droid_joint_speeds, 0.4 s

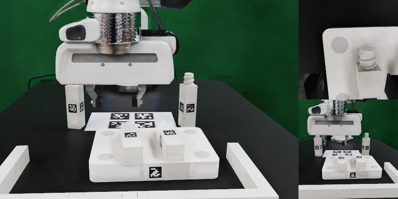R joints 18 20 -23 -138 17 153 30, 475 -57 102, -5 1 -100, 8 100 1, 54. Camera 1014 -67 261, -95 12 -28, 12 99 1

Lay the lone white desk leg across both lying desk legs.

[-0.21, 0.21, -0.11, 0.42, -0.08, -1.09, -0.02, 0.17]
